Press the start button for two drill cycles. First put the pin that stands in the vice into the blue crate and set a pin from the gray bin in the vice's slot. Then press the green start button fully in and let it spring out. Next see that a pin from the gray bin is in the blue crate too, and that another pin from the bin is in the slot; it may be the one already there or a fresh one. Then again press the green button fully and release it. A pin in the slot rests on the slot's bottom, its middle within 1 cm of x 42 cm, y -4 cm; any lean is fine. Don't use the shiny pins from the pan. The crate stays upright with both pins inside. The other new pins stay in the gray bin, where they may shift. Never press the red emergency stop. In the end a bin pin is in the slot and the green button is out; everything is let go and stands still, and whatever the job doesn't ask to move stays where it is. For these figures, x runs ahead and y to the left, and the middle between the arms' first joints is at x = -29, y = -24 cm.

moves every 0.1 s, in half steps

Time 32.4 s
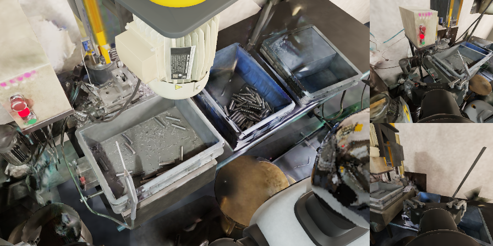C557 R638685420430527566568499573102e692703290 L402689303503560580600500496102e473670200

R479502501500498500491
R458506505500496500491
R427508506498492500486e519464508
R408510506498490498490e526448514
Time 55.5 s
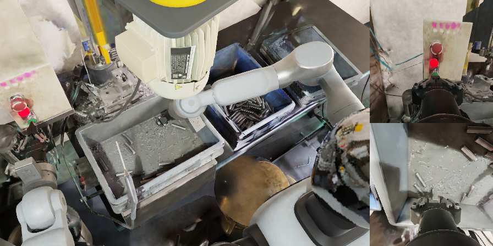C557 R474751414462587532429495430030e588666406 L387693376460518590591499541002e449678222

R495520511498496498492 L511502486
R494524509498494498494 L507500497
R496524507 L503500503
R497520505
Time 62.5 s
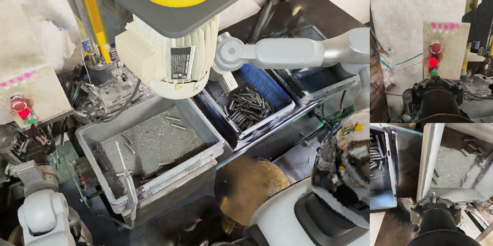C557 R495727430451586517429472435010e621658410 L388693375460517590591499540002e450679221

R581500594496520499490e563484492
R578536590497520497490e548494495
R578552590499520496490
R576572581497518495490
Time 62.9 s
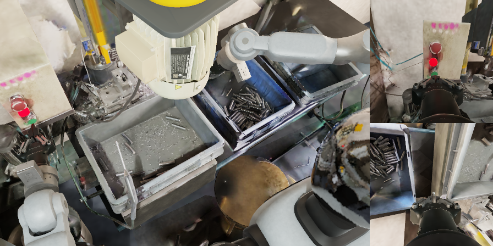C557 R511735447456587521420473446010e630659409 L388693375460517590591499540002e450679221

R571580576497518497490
R569588573497518497490
R566590570497518495490e510520500
R563592568497518495490e500516502
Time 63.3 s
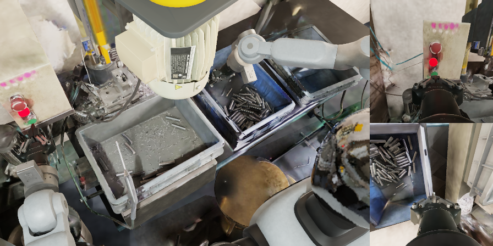C557 R524754461461589524414474457010e634666409 L388693375460517590591499540002e450679221

R560594569499518496490
R554602561499518496490
R547610554499518496490
R535614545499516496490e459532507
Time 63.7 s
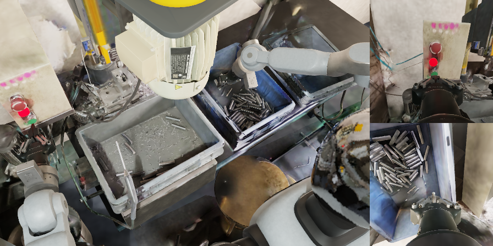C557 R535775473466590528408476468010e631673410 L388693375460517590591499540002e450679221

R528620539501516494490e447530506
R520610531504514493490
R512602519501514494490
R506574512501510496490
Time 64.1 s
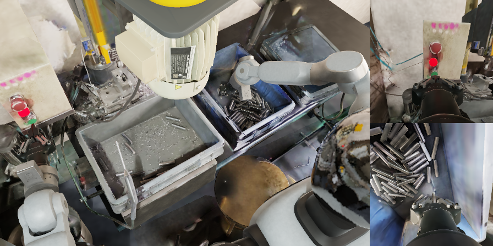C557 R538797478473591532405480477010e622681410 L388693375460517590591499540002e450679221

R503552507500506498490e459508501
R498522508e471492502
R500500510
R498490510
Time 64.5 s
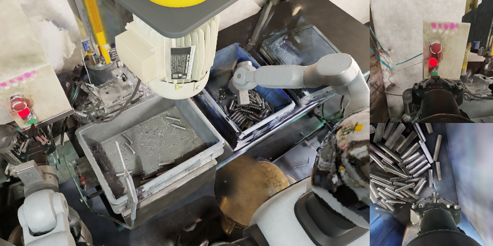C557 R539803478475591532404481479010e617682410 L388693375460517590591499540002e450679221

R497492505
R497492505
R497494503
hold
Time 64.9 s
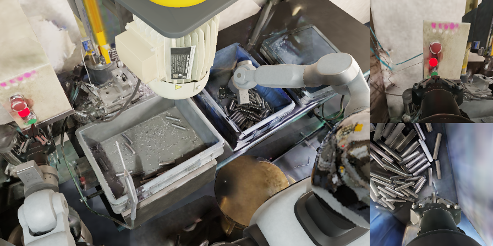C557 R539802479475591533404481479010e617682411 L388693375460517590591499540002e450679221

hold
hold
R500500500500500500514
R500500500500500500514
R500500500500500500511
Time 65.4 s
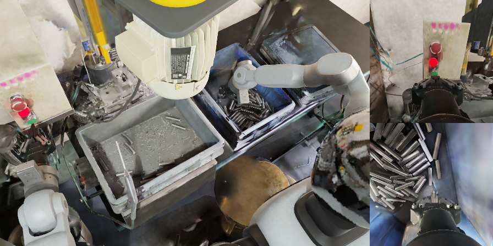C557 R539802479475591533404481479021e617681411 L388693375460517590591499540002e450679221

R500498500e485480503
R500480498e489462504
R502460498
R505426497
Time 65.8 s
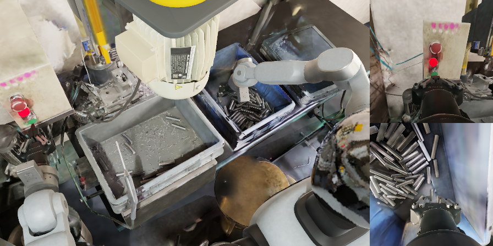C557 R538796478475591533404481478022e617675411 L388693375460517590591499540002e450679221

R510400494
R508376492
R503366486e540412489
R505374489e536418486
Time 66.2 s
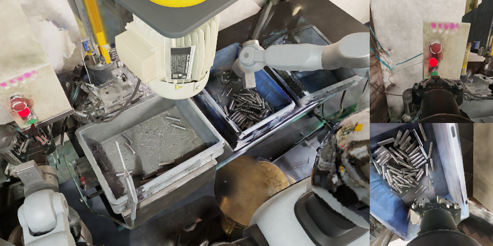C557 R540771477475591533404481479022e625660410 L388693375460517590591499540002e450679221

R506384491
R508418492
R503442495
R504476493
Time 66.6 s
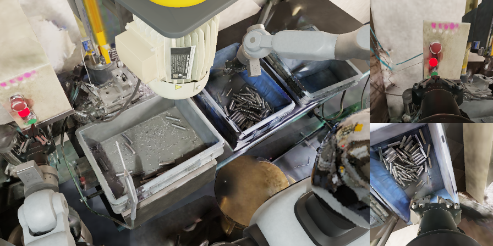C557 R541755476474591533404481478022e630651407 L388693375460517590591499540002e450679221

R503494497
R503504497
R503506497
R503504497
R503504497
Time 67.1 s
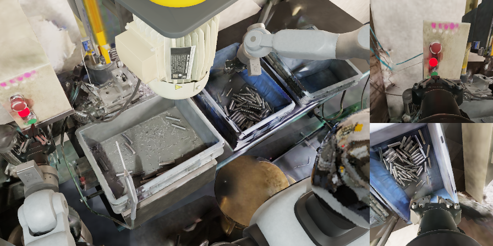C557 R541755476474591533404481479022e630651407 L388693375460517590591499540002e450679221

R502504498
hold
hold
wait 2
L497498503
